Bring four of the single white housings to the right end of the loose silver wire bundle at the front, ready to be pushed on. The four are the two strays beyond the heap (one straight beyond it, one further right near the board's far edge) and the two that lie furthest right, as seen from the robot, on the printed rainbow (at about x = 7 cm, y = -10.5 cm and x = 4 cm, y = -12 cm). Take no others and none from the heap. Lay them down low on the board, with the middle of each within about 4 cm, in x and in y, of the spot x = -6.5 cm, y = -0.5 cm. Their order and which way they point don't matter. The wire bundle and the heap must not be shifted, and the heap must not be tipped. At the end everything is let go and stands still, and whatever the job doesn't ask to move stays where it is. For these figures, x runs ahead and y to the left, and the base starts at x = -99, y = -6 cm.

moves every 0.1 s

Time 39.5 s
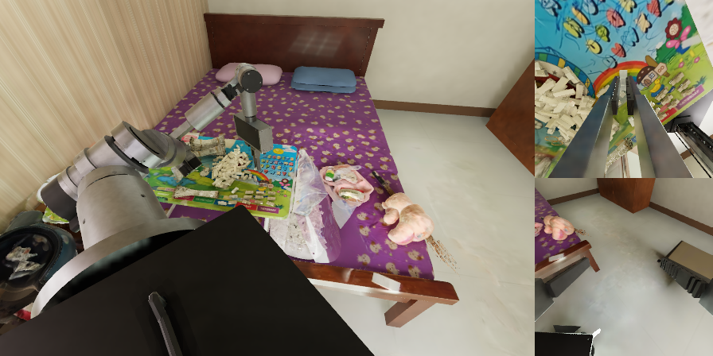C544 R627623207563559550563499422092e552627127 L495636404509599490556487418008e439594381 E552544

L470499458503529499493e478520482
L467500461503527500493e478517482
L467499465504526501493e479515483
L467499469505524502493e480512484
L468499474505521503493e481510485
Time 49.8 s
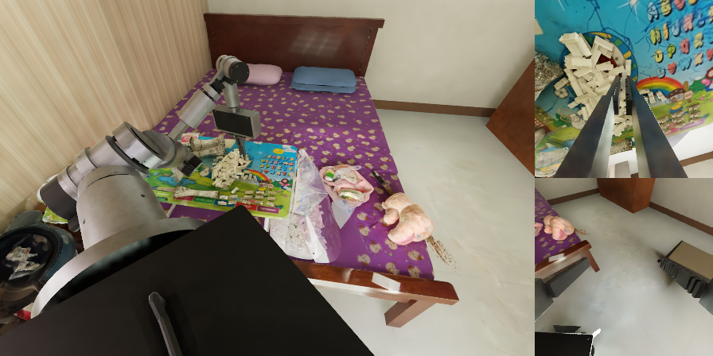C544 R627623207563559550563499422092e552627127 L481634417509600498583492445006e436596379 E552544

L493501456502541500495e484514487
L489501456503540501495e483513487
L486501457503538502495e483512487
L484501460502537502495e484510487
L484501463502534502495e486508488
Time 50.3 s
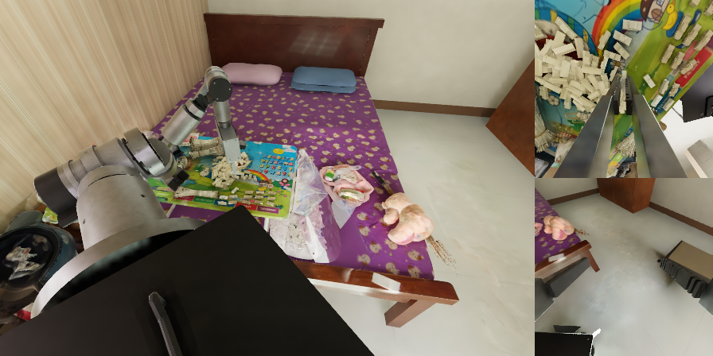C544 R627623207563559550563499422092e552627127 L475634395505600498525497403006e428603372 E552544

L484502467502530503495e487507489
L484502472502526503495e488505491
L487501478502521503495e490504492
L490500484501515502495e494502495
L494500491500509501495e496501497
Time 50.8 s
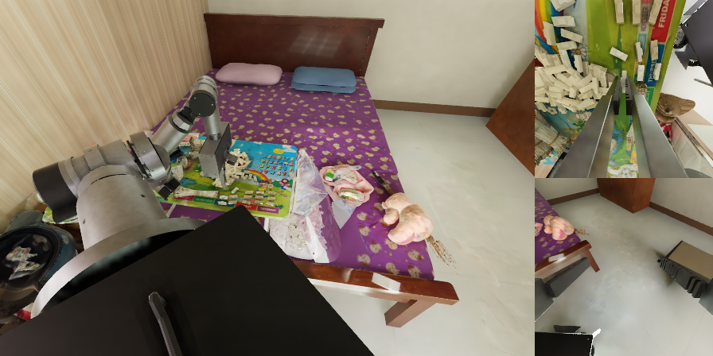C544 R627623207563559550563499422092e552627127 L468634383501600500487500401006e422605368 E552544

L497500496500503501495e498500499
hold
hold
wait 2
L501503500
L503506500500501499495
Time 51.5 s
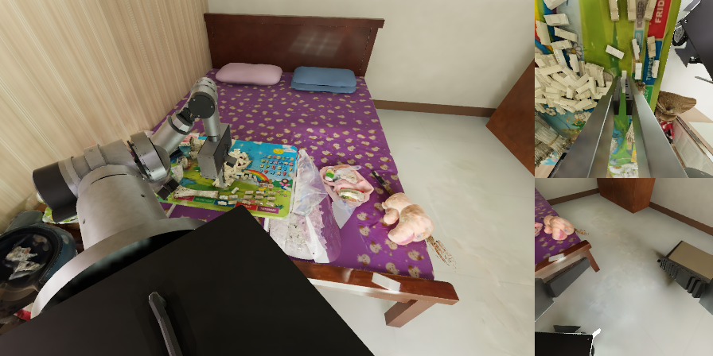C544 R627623207563559550563499422092e552627127 L468635383500600500485500401006e422606368 E552544

L502509500
L500512499e488498495
L500508499e488495498
L499507500
L500509500
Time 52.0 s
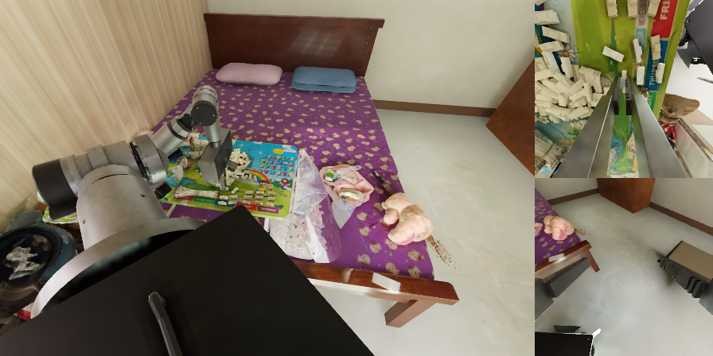C544 R627623207563559550563499422092e552627127 L468640383501600500484501401006e418606365 E552544

L499508500
L499507500
L500506500
L500504500
hold
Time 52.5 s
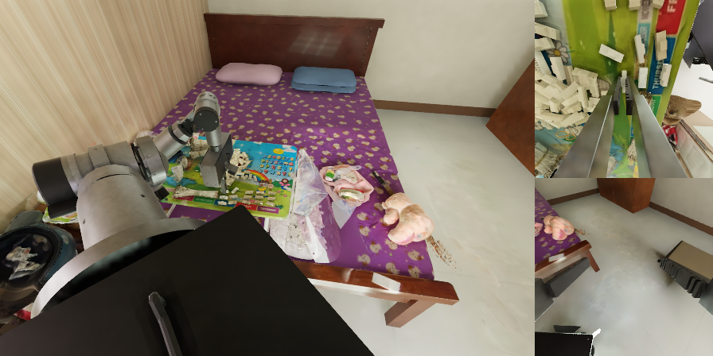C544 R627623207563559550563499422092e552627127 L468643383501600500484501401006e417607364 E552544

L500500500500500500514
L500500500500500500506
L500495499
L500490499
L501488500500501500508
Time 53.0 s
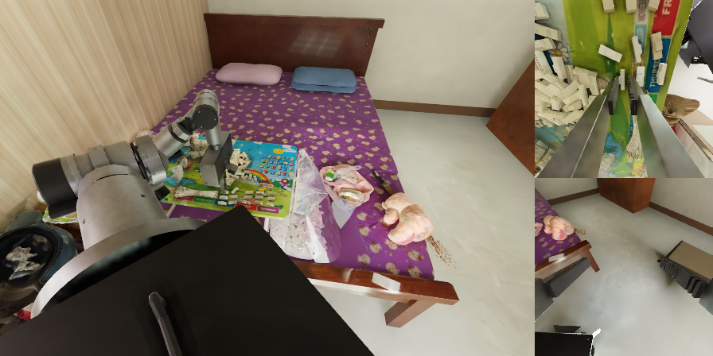C544 R627623207563559550563499422092e552627127 L468642382500600500484500401012e417607364 E552544

L500488501500501500508
L500488501500500500524
L500488501500499500520
L500492500500500500511
L500497500
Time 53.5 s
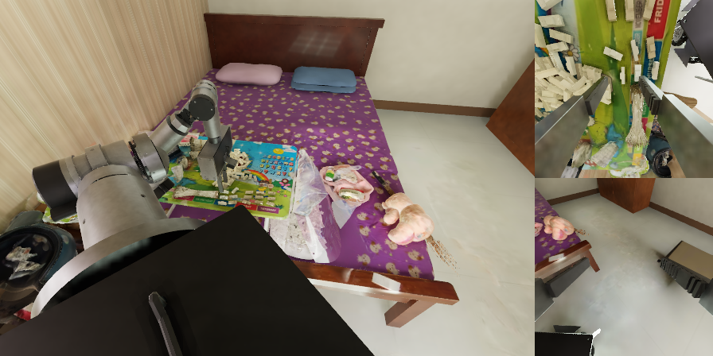C544 R627623207563559550563499422092e552627127 L468636382500600500484500401040e420604368 E552544

hold
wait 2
L503492499e508498505
L508473498499499500500e526494516
L510458499e539488524
L507464502502500500500e532487520
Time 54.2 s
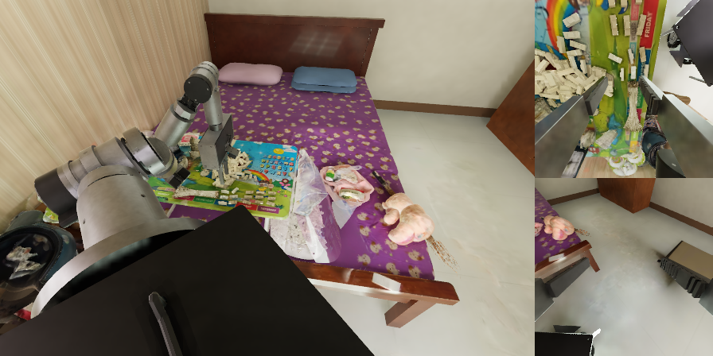C544 R627623207563559550563499422092e552627127 L470625382500600499485499401040e429601374 E552544

L503483502e514493509
L501496501
hold
hold
hold
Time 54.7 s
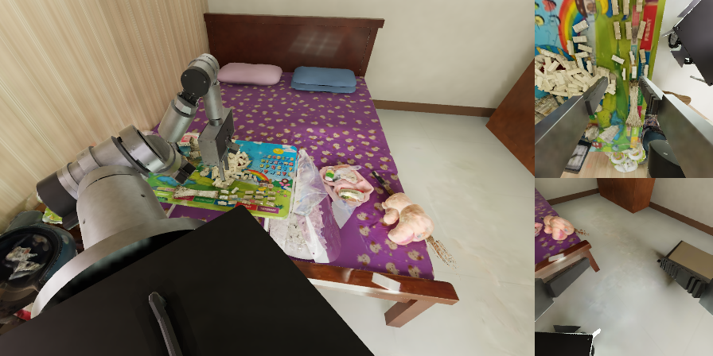C544 R627623207563559550563499422092e552627127 L471622382500600500485500401040e432600375 E552544

hold
hold
hold
hold
hold
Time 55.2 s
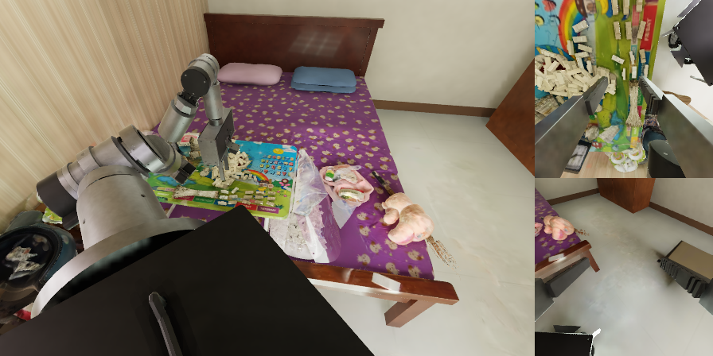C544 R627623207563559550563499422092e552627127 L471622382500600500485500401040e432600375 E552544

hold
hold
hold
hold
hold
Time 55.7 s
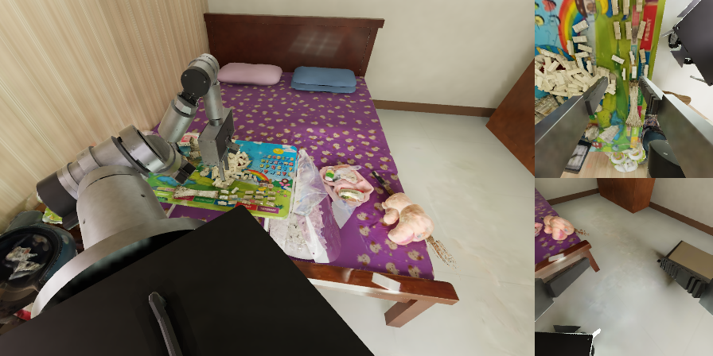C544 R627623207563559550563499422092e552627127 L471622382500600500485500401040e432600375 E552544

done
